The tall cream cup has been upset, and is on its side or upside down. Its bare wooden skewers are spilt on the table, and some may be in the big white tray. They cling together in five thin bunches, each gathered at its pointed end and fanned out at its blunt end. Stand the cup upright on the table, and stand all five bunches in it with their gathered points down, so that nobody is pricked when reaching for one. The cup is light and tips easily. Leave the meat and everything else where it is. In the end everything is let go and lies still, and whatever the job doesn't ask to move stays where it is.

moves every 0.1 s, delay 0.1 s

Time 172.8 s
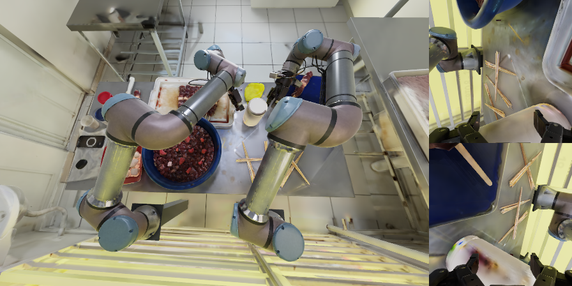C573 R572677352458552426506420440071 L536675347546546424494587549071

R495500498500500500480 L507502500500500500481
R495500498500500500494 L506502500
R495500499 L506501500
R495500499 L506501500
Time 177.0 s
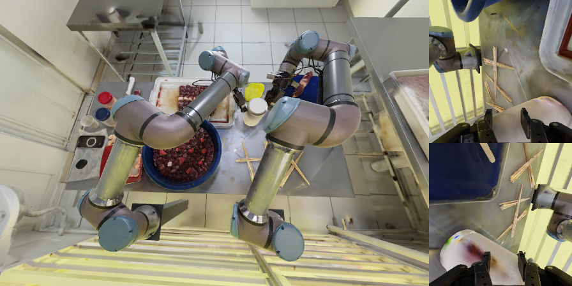C573 R569677350458551425511420440044 L541677347546545423500586550044

R499501500
R499502500
R499502500
R498502500
R498502500
R498502500
R498501499
R498501499
R498499499 L502497500
R498497499 L502495500
R499492497504500501500 L503490498504501500500
R499487495509501501500 L503486496509501501500
R500485492516502502500 L504483494516503501500
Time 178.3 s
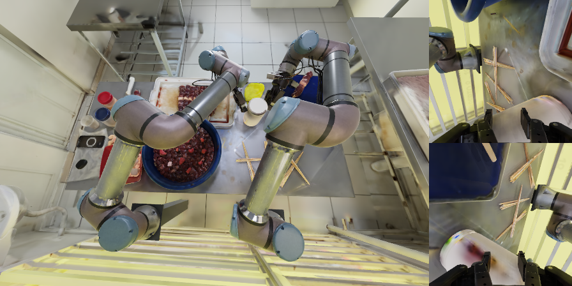C573 R569677350458551425512421440044 L541677348546545423500586551044

R501484490521503503500 L505482491522503502500
R502488488526504503500 L505486489526504502500
R502491486528505503500 L506489489529504502500
R502495485530505503500 L506493488531504502500
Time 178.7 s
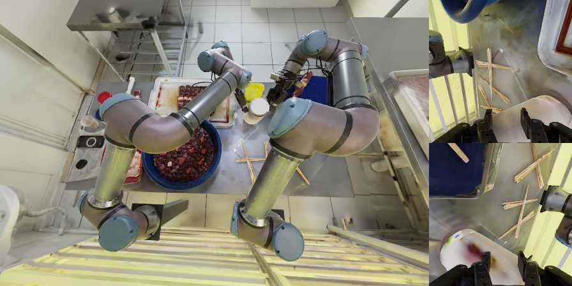C573 R569673348456562435511432428044 L542673346543557430500577564044

R502498485531505503500 L506495488531505502500
R502502485531505503500 L506498489532505501500
R502504486532504502500 L506500489532505501500
R502507486532504502500 L506503490532505501500
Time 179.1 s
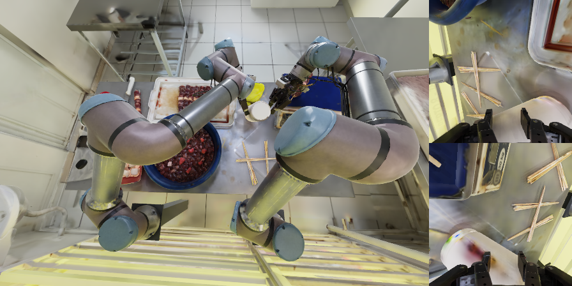C573 R570672344453575454509452413044 L542673343539574446502558581044

R502508487532504501500 L506505490532504500500
R502511487532504501500 L506507490532504500500
R502512488532505501500 L505509491532504499500
R501515488532505501500 L505511491532505499500
